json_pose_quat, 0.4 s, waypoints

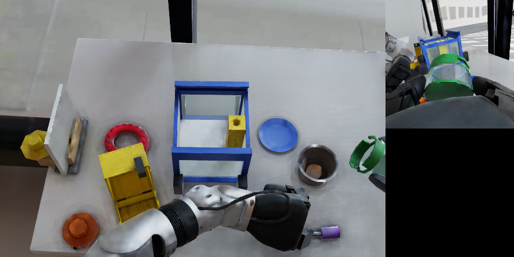R 316 -275 118, 35 93 -6, 92 -35 -17, 57, tips -19 51 130, -21 118 124, -50 42 51. L 261 -142 12, 52 -36 -77, -59 -80 -3, 18, tips -7 63 119, -3 91 122, 41 35 57. Camera 6 4 773, 49 1 -87, 1 -100 -1
{"right": {"position": [0.316, -0.275, 0.118], "rotation": [0.436, -0.632, -0.364, -0.528], "gripper": 0.057, "thumb": [-0.019, 0.051, 0.130], "index": [-0.021, 0.118, 0.124], "middle": [-0.050, 0.042, 0.051]}, "left": {"position": [0.261, -0.142, 0.012], "rotation": [0.091, 0.893, -0.299, 0.324], "gripper": 0.018, "thumb": [-0.007, 0.063, 0.119], "index": [-0.003, 0.091, 0.122], "middle": [0.041, 0.035, 0.057]}}

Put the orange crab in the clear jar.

{"right": {"position": [0.316, -0.275, 0.119], "rotation": [0.435, -0.632, -0.365, -0.527], "gripper": 0.040}, "left": {"rotation": [0.088, 0.894, -0.298, 0.324], "gripper": 0.006, "thumb": [-0.007, 0.063, 0.120]}}
